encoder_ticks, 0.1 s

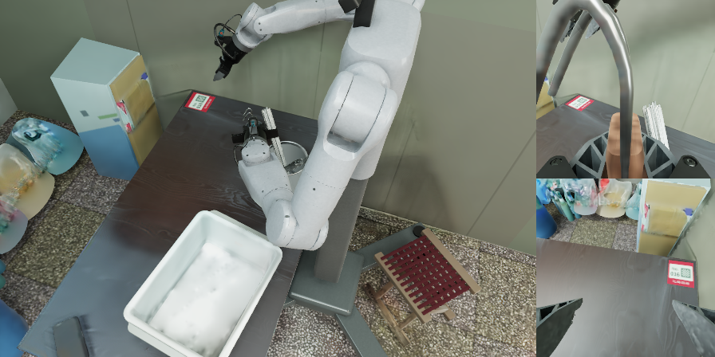R joints -60 -34 44 -95 82 42 -27, 515 -265 359, 57 9 -81, 14 -99 -1, 82. L joints 77 -60 -27 -89 -28 -2 -12, 333 -118 304, 39 -87 -31, -90 -43 9, 15. Camera -41 822 1327, 20 -58 -79, -95 -33 0
1361,1659,2544,972,2984,2528,1739,82,2924,1365,1737,1038,1726,2028,1916,15

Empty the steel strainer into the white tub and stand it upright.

1361,1659,2544,972,2984,2528,1739,82,2922,1382,1741,996,1755,2046,1944,0
